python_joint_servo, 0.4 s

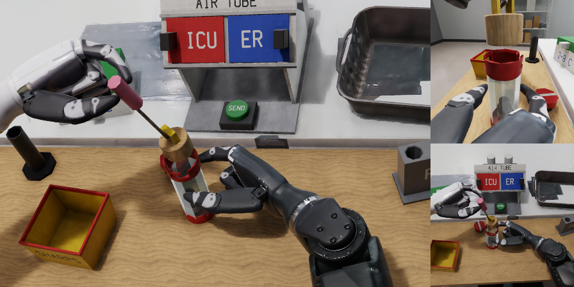R joints -27 -1 11 22 -4 4 33, 439 69 53, -20 98 -9, 98 20 -2, 41, tips 8 88 167, 8 148 177, -5 102 119, -25 104 120, -43 106 119. L joints -42 49 -42 -7 -36 -4 -11, 418 83 253, -23 -96 -16, 93 -27 27, 15, tips -17 91 164, -18 134 174, -2 100 118, 18 103 120, 36 106 119. Camera 18 -210 693, 58 31 -76, 22 -95 -22
right.servo_j([-0.470, -0.012, 0.192, 0.385, -0.068, 0.074, 0.575])
right.gripper.move(0.041)
right.move_thumb(0.008, 0.088, 0.167)
right.move_index(0.008, 0.148, 0.177)
right.move_middle(-0.005, 0.102, 0.119)
right.move_ring(-0.025, 0.104, 0.120)
right.move_little(-0.043, 0.106, 0.119)
left.servo_j([-0.734, 0.857, -0.725, -0.120, -0.635, -0.078, -0.186])
left.gripper.move(0.015)
left.move_thumb(-0.017, 0.091, 0.164)
left.move_index(-0.018, 0.134, 0.174)
left.move_middle(-0.002, 0.100, 0.118)
left.move_ring(0.018, 0.103, 0.120)
left.move_little(0.036, 0.106, 0.119)

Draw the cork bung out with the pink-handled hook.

right.gripper.move(0.000)
left.servo_j([-0.692, 0.889, -0.696, -0.188, -0.623, -0.037, -0.077])
left.gripper.move(0.000)
